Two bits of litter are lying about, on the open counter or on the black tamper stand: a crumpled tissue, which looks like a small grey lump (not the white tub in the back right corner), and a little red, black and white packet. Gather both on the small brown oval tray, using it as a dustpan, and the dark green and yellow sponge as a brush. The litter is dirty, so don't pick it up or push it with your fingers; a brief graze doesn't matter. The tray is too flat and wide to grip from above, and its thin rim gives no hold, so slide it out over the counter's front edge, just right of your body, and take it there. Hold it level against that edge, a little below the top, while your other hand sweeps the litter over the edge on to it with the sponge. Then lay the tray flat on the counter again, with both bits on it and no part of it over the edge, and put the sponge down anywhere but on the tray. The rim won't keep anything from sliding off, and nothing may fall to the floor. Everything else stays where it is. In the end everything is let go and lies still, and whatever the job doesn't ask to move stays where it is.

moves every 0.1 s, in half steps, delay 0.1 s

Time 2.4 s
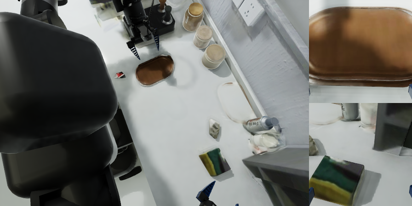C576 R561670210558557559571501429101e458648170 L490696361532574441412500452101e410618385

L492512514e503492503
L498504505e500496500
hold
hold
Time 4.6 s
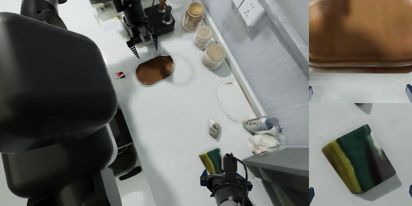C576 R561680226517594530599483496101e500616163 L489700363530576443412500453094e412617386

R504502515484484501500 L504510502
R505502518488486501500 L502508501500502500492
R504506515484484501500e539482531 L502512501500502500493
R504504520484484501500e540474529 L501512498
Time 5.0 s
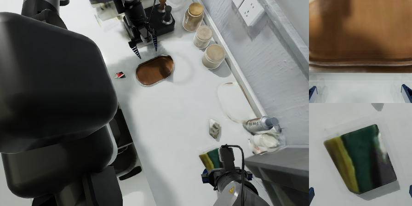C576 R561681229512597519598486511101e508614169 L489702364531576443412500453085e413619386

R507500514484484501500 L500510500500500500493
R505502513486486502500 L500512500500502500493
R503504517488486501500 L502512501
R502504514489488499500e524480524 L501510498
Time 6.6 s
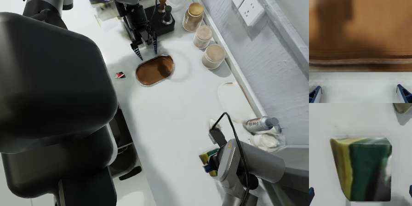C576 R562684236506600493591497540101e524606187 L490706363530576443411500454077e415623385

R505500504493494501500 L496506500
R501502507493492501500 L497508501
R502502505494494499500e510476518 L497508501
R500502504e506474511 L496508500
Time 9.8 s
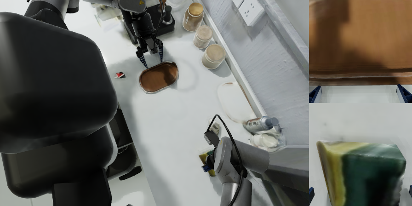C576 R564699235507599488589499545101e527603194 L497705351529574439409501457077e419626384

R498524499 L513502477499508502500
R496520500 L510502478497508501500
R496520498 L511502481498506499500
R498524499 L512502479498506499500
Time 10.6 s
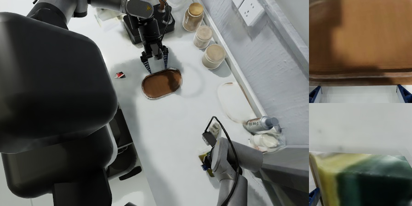C576 R564706234506599487589500545086e528605195 L502705342524572435406500465077e426630382

R497500501500500500460 L509502480499506502500
R498500499500500500460 L511502476499506502500
R497502501500500500460 L508500477498506499500
R500502500 L507502479498506499500
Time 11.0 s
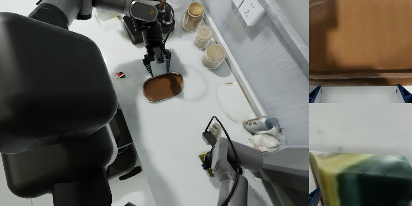C576 R564705234506599487589500545086e528605195 L505705338521571433405500469077e430631381

L508502477498508499500
L507502479498508499500
R499492502 L507502479498506499500
R499482502 L509502476497508501500
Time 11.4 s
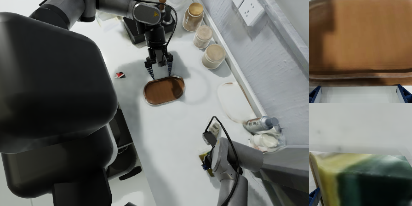C576 R564705234506599487589500545086e528604195 L507705334519570432404501474077e433633380

R499482502 L507502479499506502500
R501482503 L507502479500506500500
R501478503 L507502475498508499500
R502480505500498500490 L506502477498506499500
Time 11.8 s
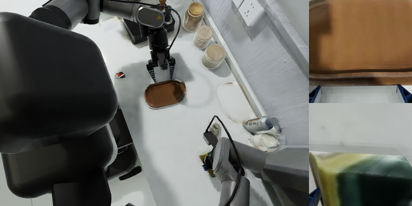C576 R564702234506599487589500545086e528603195 L508705329516570430402500478077e437634378

R507484510500494500490 L505502478498506499500
R509488513502492501490 L507502475497508501500
R509490513502494501490 L505502478499506502500
R511494514500492500490e506490516 L505500478500506500500
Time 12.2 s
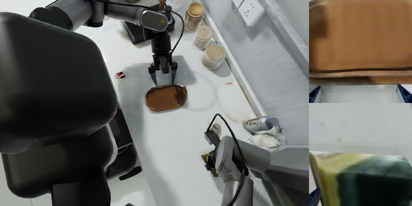C576 R565699235506599488588500548086e528602195 L510705324513568428402500482077e440636376

R514496517500490500490e506492520 L505500474498508499500
R513498515501492498490 L505502478498506499500
R513500515500492500490 L505502480498506499500
R515500516500490500490 L505502474498508499500
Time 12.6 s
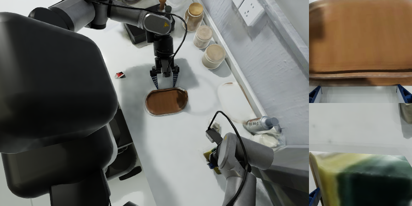C576 R568699238507599488584500554086e529601198 L512705320511568427401500486077e443637374

R511500514500494500490 L505502476499506502500
R511500514500492500490 L504502477499506502500
R514498517500490500490 L505502476500508500500
R512498517500492500490 L504502477500508500500e520494496
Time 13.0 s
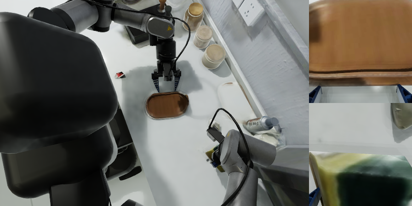C576 R570699240508599488581500559086e530602201 L513705315507567426400500490077e447637372

R512498517500492500490 L503502479500506500500e520492496
R512498517500490500490 L504502477500506500500
R510498516500492500490 L504500477
R510498516502494501490 L503500475500506500500
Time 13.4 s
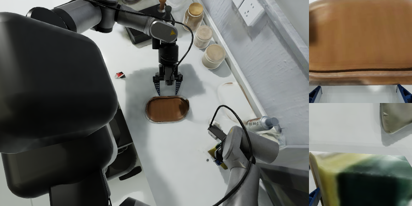C576 R573699243509599489577501564086e530602204 L514705310504567426400500495077e451637371

R514498517502492501490 L503502475500508500500
R513498515501492498490 L504502477500508500500
R512500517501492498490 L503502479500506500500
R514500517500490500490 L501502474500508500500
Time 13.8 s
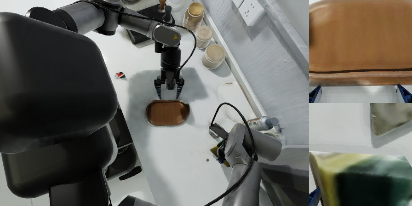C576 R576699245509599490573500568086e531603206 L515705306501567425400500499077e454637368

R512498517500492500490 L500502476502506501500
R512498517500492500490 L502500477502506501500
R514498517500490500490 L501500474500508500500
R510498516502494501490 L499502478500506500500
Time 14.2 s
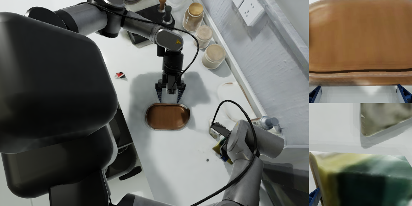C576 R579699248510599490568500573086e531604210 L515705301498567426400500503077e457638366

R510498516502494501490 L499502478500506500500e519492491
R514500517500490500490e503496523 L501502474500508500500e523490488
R510500516500492500490e502494521 L503502479500506500500
R514498513498492499490 L502500477500506500500
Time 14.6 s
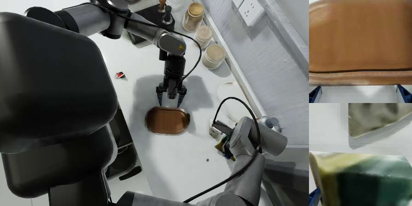C576 R581699251510599491563500577086e532604213 L516705296494567426400500508077e461637364

R515498516500490500490 L499500473500508500500
R509500515500492500490 L499502478500508500500
R510500516500494500490 L499502478502506501500
R513498519500490500490 L499502473502506501500
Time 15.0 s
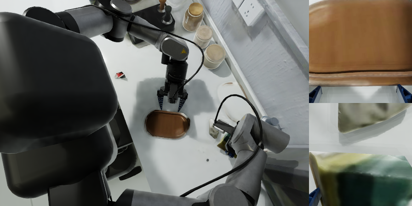C576 R584699253511599491559501581086e532605217 L516705291491567426401500512077e464637361

R510498516502492501490 L497500477500506500500
R503498508 L497502479500506500500
L498502475500508500500
L497502477500508500500
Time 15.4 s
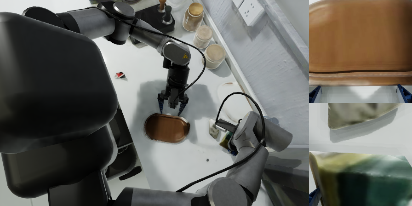C576 R586699255511599492555500584086e532606220 L516705286489567426401500516077e466637358

R498500504 L498502479500506500500
R498500504 L497502477500506500500e518490484
L496500476500508500500e519490487
L498502481502506501500
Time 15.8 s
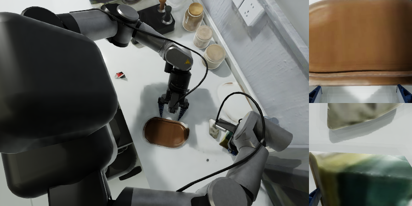C576 R586699255511599492555500584086e532606220 L516705281485566427402501520077e469637355

L498502479502506501500
L496502480
L496500485500504500500
L496502485500504500500
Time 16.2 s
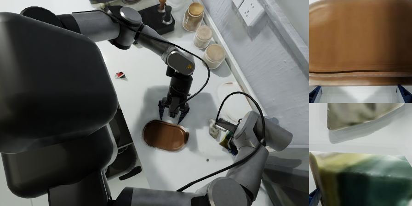C576 R586699256511599492555500584086e532606220 L515705278483567428403500523077e472636352

L498502486500506500500
L497502488
L496500489
L496500489500504500500
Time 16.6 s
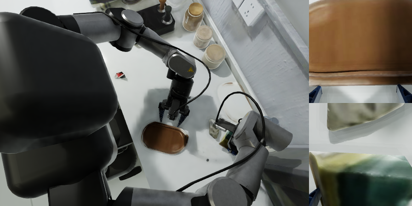C576 R586699256511599493555500584086e532606220 L515705275481567428403500526077e473636350

L499502488
L499502493
L496502494e508490497
L496502494500502500500e509490495
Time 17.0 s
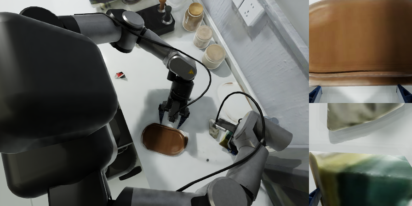C576 R586699256511599493555500584085e532606220 L515705273480567428404500527077e474636348

L497502497
L499500493500502500500
L500500491
L499500493500504500500
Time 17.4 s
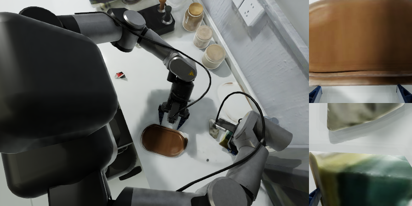C576 R586699256511599493555500584085e532606220 L515705272479567428404501528077e475635348

L499500493
L497500492
L497502492
Re501490503 L497502492502504501500
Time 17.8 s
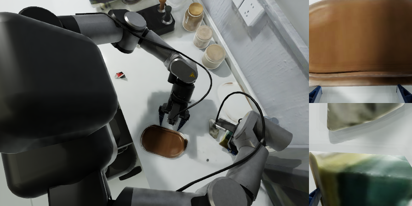C576 R586699256511599493555500584085e532606220 L515705271478567429404501529077e475635347

Re501490503 L498502495
R503498497 L499500497
hold
hold
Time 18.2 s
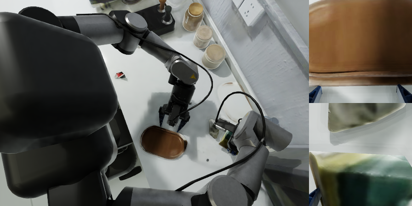C576 R585699256511599493555500584085e532605220 L515705270477567429405500531077e476634346

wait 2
L500494509
L502488519
L504486526
L502488525500496500500
L499490526
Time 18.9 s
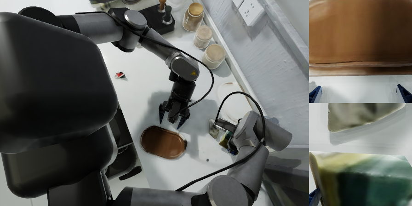C576 R585699256511599493555500584085e532605220 L515703274477568430405500531077e476633348

L497492525500496500500
L495492526503496499500
L495492526
L496494527501496498500
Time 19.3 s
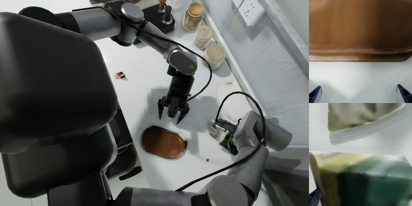C576 R585699256511599493555500584085e532605220 L514702279479569430404500529077e473632353

L495494526
L496492527502496501504e492482527
L496492527e493480525
R502510505 L496492529503496499500
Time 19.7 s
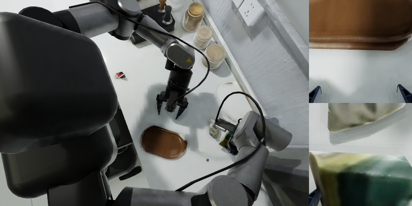C576 R585699256511599493555500584085e532605220 L513700284480569430404499527079e471630358

R504520511501502498490 L495494526
R501528512 L495494526503496499500
R500530509 L495492526
R494524513 L496492527503496499500
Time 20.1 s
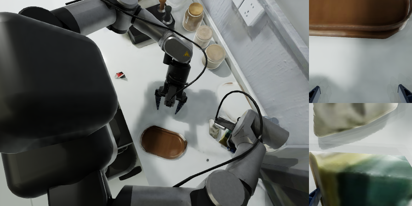C576 R587702258512599493556499583085e532607223 L512699290482571432403499524080e469627363

R488520517 L495494526
R482512516 L495494526503496499505
R478506514 L495492526503496499505
R477502516 L496492527
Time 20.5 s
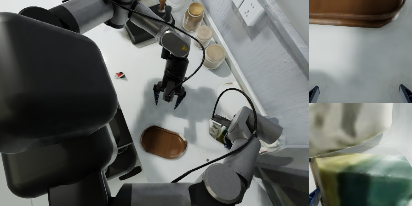C576 R584705261512599493556499583085e531609225 L510697296484572433403499522083e466625367

R479500517 L496494527500496500500
R479500517 L495492526502494501500
R479500517 L495492526
R479500517 L495492526501496498500
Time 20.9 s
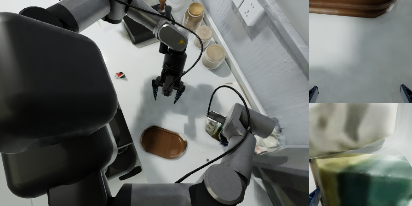C576 R580705264512599493556499583085e531608225 L510696301486573433402499520084e463623370

R477500516 L495492526
R479500517 L495492526503496499505
R479500517 L495492526503496499505
R478500519 L496494527
